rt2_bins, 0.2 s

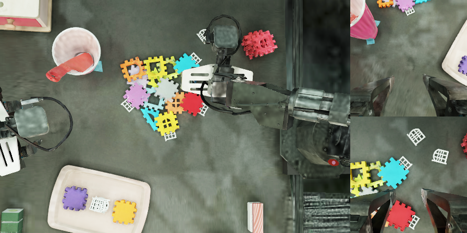R 144 -171 61, 30 4 -95, 2 -100 -4, 40. L 20 204 105, 11 -37 -92, -95 -30 1, 51. Camera 13 3 840, 4 -13 -99, 0 -99 13

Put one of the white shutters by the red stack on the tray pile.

0 145 115 127 129 129 110 56 128 128 128 128 128 128 0
